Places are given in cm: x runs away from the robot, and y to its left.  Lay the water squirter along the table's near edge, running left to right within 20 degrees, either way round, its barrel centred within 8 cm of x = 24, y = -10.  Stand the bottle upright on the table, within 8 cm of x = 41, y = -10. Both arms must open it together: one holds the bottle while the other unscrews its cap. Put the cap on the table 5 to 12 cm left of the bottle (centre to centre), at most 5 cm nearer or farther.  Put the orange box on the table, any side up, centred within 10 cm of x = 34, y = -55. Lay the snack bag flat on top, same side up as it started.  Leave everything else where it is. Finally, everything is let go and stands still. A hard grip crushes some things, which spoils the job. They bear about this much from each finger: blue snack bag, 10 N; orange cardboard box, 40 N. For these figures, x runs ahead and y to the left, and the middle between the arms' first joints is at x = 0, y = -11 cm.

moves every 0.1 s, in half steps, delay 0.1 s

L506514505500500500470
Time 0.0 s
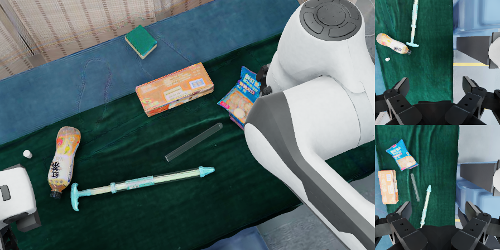C571 R542692318500600499540499408085e589606210 L429692267500600497538497408085e475606161

L512526512500502500470
L522548523500502500474
L528558530500502500483
L530564531502502501492
L530562531503504499500
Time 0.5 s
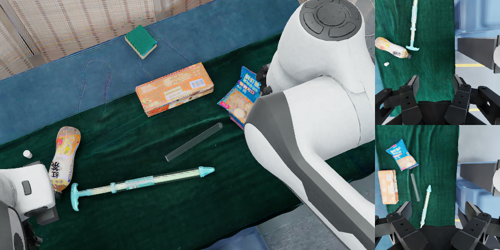C571 R542692318500600499540499408085e589606210 L433702271499600496537497407055e473604165

L529560528
L530560531
L530562531502502501500
L530562531502504501500
L529560528
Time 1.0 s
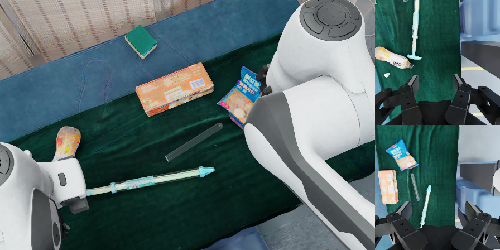C571 R542692318500600499540499408085e589606210 L441718278499600497534498406055e468600178

L528560530501502498500
L530560531501504498500
L530560531
L530560531500502500500
L530560531502504501500
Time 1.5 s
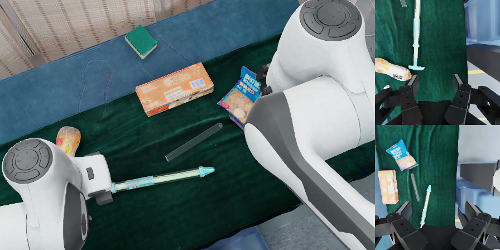C571 R542692318500600499540499408085e589606210 L449735285500600498531498405055e463599197

L527562532
L528560530502502501500
L530560531
L529560533500504500500
L527562532
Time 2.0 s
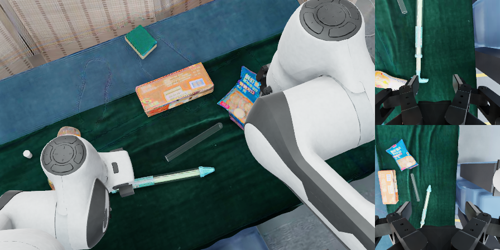C571 R542692318500600499540499408085e589606210 L456750292500600498528498404055e459602217

L527562532500502500500
L528560530502502501500
L528560530502504501500
L525562531
L525562531500502500500
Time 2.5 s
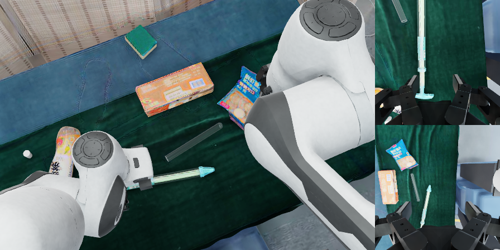C571 R542692318500600499540499408085e589606210 L463766299500600499525499403055e456611235

L527562532500504500500
L528560530
L527560532502502501500
L527562532
L515538520
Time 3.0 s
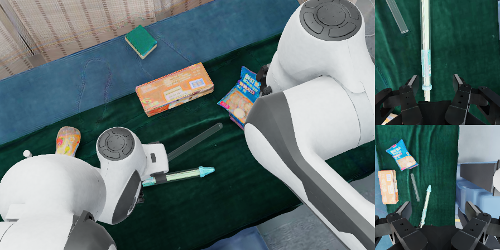C571 R542692318500600499540499408085e589606210 L471781307500600499522499403055e459622250

L512532517502502501500
L510530518
L518540519500502500500
L514530513
L506516511
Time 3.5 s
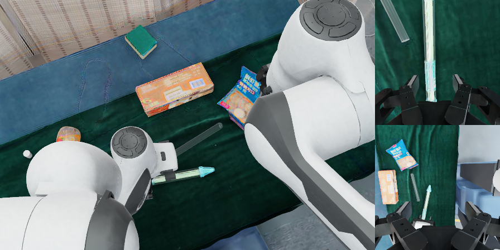C571 R542692318500600499540499408085e589606210 L474789310500600499521499402055e461630257

L505512509502502501500
L508520510
L508520510
L505516509
L503512508
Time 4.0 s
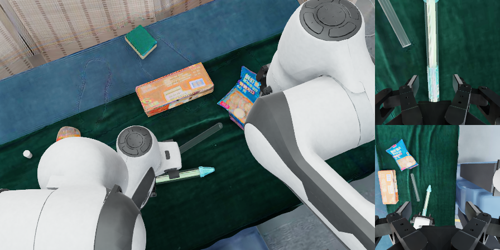C571 R542692318500600499540499408085e589606210 L476793312500600500520500402055e463634259

L506514507
L506514507
L504510506
L501504503
hold
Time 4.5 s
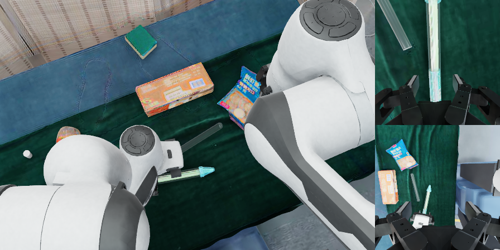C571 R542692318500600499540499408085e589606210 L477795313500600500520500402055e464637261

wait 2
L499514502
L499526502
L500546504
L501556507
L501552507
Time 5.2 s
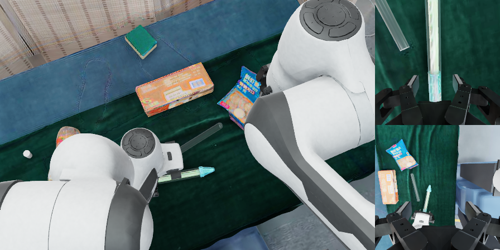C571 R542692318500600499540499408085e589606210 L477803313500600500520500402055e465642264

L500544504
L499532502
L499528502
L501516503500502500460
L500506504500502500460
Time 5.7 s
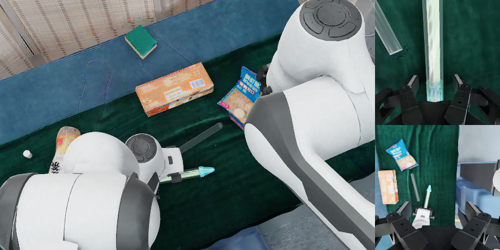C571 R542692318500600499540499408085e589606210 L477811313500600500520500402053e466649268

L498498504500500500460
L501500498498500499460
L501502494498500499466
L501504494498500499475
L501504494498500499476
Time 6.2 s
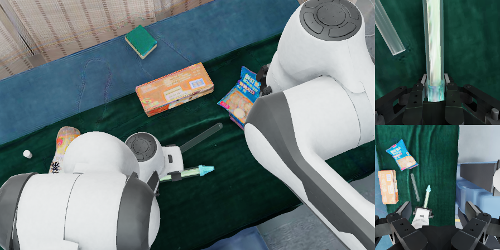C571 R542692318500600499540499408085e589606210 L477810314500600500519500402025e466649268

L501504494498500499476
L501504494
L501504494
L501504494
L501504494
L501484494
L501464494
L501426498
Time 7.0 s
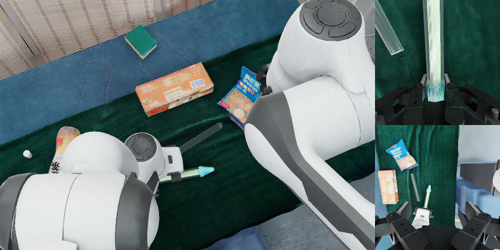C571 R542692318500600499540499408085e589606210 L477809313500600499519499402024e465648267

L499400506
L499412502
L498438499
L500476500
L501492503
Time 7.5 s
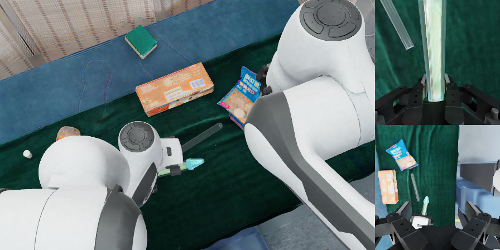C571 R542692318500600499540499408085e589606210 L477791313500600499519499402024e463633259

L501498503
L500498504
L500498504
L500498504
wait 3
L501502487
L501504474500496500490
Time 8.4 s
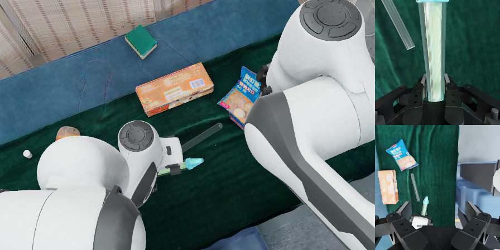C571 R542692318500600499540499408085e589606210 L477791314500600499519499402024e463633259

L503508451502494501490
L501510439502492501490
L505510432502490501490
L503510435500490500490
L500510436502492501490
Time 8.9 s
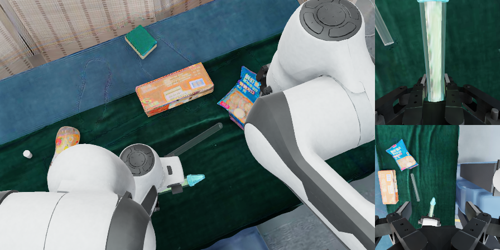C571 R542692318500600499540499408085e589606210 L478794299500600499526499403024e467632258

L503510435502492501490
L504510434502492501490
L504512434500490500490
L502512437502490501490
L500512436502492501490
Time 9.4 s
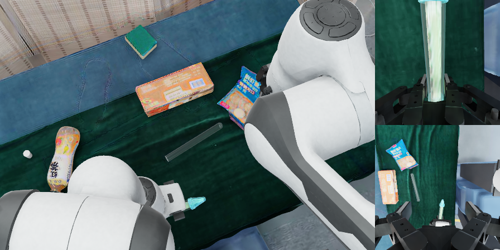C571 R542692318500600499540499408085e589606210 L479797282501600499533499406024e473633258

L504514438502492501490
L503516440500492500490
L500532461500494500490
L500544476
L502550495
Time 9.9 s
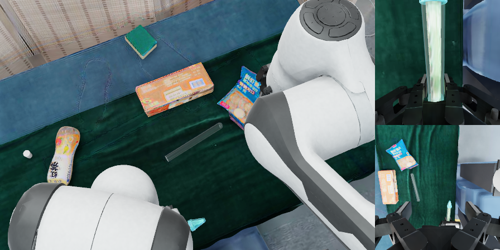C571 R542692318500600499540499408085e589606210 L479802270500600499538499407024e477637260

L503546499
L502530501
L499518502
L500506500502498501524
L500500500502498501524
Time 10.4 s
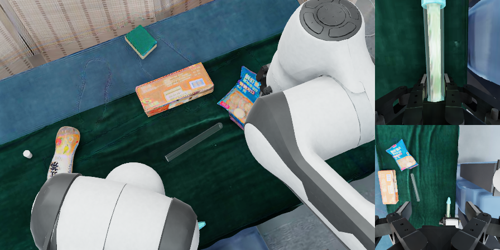C571 R542692318500600499540499408085e589606210 L479810270500600499538499408024e479647265

L500498500502500501524
L501498498500500500516
L498458499500500500508
L498420499
L499416497
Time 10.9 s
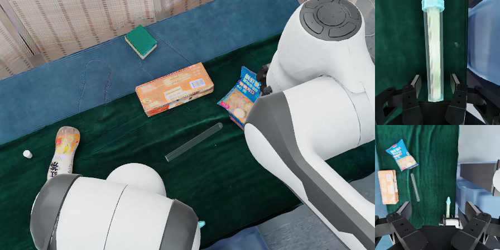C571 R542692318500600499540499408085e589606210 L480803270500600500538500408048e479643262

L497446497
L499490497
hold
hold
hold
R498512510500500500465 L499500508
